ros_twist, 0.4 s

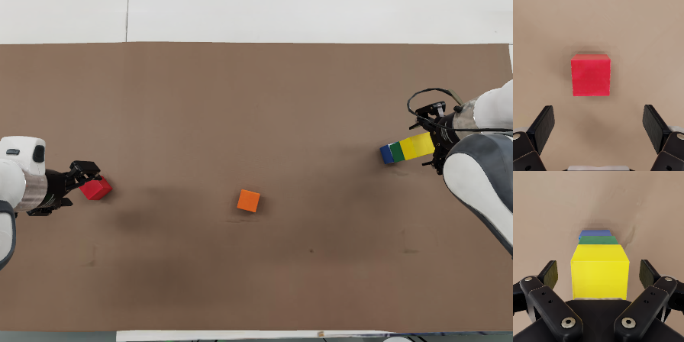R 596 -387 118, 0 0 -100, -97 -25 0, 87. L 504 410 98, 3 -2 -100, 65 -76 3, 87. Camera 465 5 752, 12 -1 -99, -1 -100 1

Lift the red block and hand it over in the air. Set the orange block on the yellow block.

right_twist: {linear: {x: -0.019, y: 0.057, z: 0.084}, angular: {x: 0.02, y: 0.01, z: -0.04}}
right_gripper: {position: 0.088}
left_twist: {linear: {x: 0.000, y: 0.010, z: -0.006}, angular: {x: -0.01, y: 0.00, z: -0.01}}
left_gripper: {position: 0.088}
